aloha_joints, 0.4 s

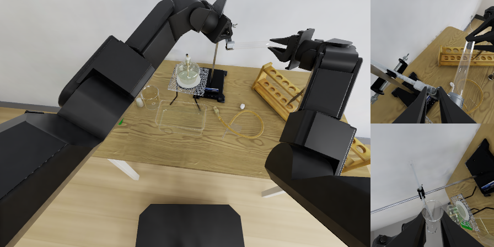R joints -34 3 -22 -83 -66 -42 67, 705 -251 305, 77 57 -30, -34 -4 -94, 19. L joints 56 0 -38 55 38 -29 -49, 726 -103 328, 40 -72 -57, -87 -48 -1, 17. Torso joints 20. Base. Camera 217 27 631, 51 0 -86, 1 -100 0
[0.980, 0.001, -0.663, 0.959, 0.668, -0.510, -0.850, 0.17, -0.595, 0.056, -0.378, -1.455, -1.150, -0.742, 1.171, 0.19, 0.020, 0.000, 0.000, 0.000]

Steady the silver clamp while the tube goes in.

[0.980, 0.002, -0.663, 0.948, 0.671, -0.513, -0.849, 0.11, -0.583, 0.041, -0.345, -1.475, -1.167, -0.761, 1.135, 0.06, 0.020, 0.000, 0.000, 0.000]
